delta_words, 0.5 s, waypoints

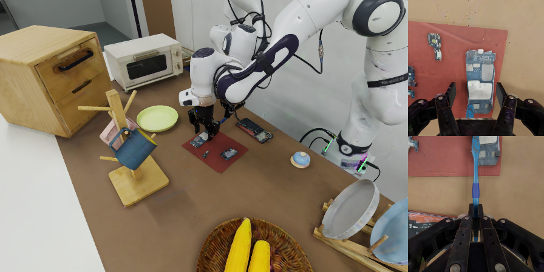R 101 582 790, -17 96 -20, -72 2 69, 9. L -1 612 693, 1 100 2, -77 -1 64, 66. Camera 638, 0 67 75, 100 0 0

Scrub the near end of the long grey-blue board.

R left 11 down 1 away 20 ccw 4 tipleft 1 close 9 L left 2 down 4 away 7 tipnear 1 ccw 1 close 1
